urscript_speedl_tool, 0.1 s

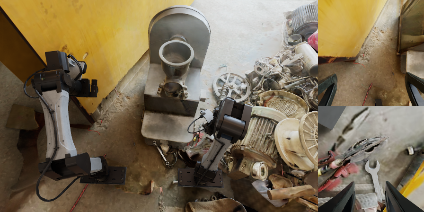R 286 1019 423, -9 99 12, 84 1 54, 43. L -306 637 440, 1 87 50, 100 0 -2, 98. Camera 1070, 0 87 49, 100 0 0

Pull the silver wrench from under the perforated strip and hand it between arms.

speedl(in_tool([0.024, 0.028, 0.046, -0.09, 0.02, -0.08]), a=5) # right
rq_move(147) # right
speedl(in_tool([0.000, 0.000, 0.000, 0.00, 0.00, 0.00]), a=5) # left
rq_move(0) # left
